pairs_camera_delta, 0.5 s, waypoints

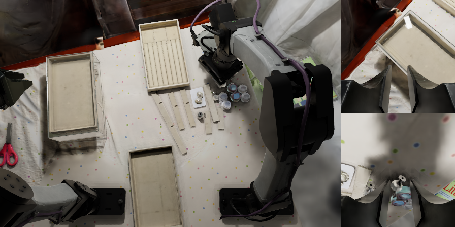R 161 -103 802, -4 18 98, 78 -61 14, 32. L -363 -84 639, 54 -57 62, 79 60 -14, 25. Camera 771, 0 -24 -97

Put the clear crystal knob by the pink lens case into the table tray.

R: position x=-2 y=+2 z=-1 rotation rx=+0.0 ry=+0.1 rz=+0.4 grip=-22 | L: position x=+0 y=+0 z=+0 rotation rx=+0.0 ry=+0.0 rz=+0.0 grip=+1
